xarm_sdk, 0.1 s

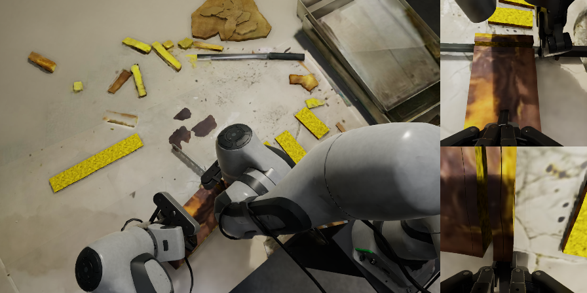R 274 -73 22, -30 6 -95, 21 -97 -12, 17. L 336 74 59, -3 -51 -86, -98 -14 12, 1. Camera 233 58 943, 24 -19 -95, -61 -79 0
right.set_servo_cartesian([274.1, -72.8, 21.7, -172.6, 16.5, 14.1])
right.set_gripper_position(162)
left.set_servo_cartesian([335.7, 73.7, 59.1, 172.3, -29.5, -78.0])
left.set_gripper_position(7)

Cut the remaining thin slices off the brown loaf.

right.set_servo_cartesian([272.3, -61.0, 25.5, -180.0, 16.3, 12.4])
right.set_gripper_position(0)
left.set_servo_cartesian([335.7, 73.7, 59.2, 172.4, -29.4, -78.1])
left.set_gripper_position(4)
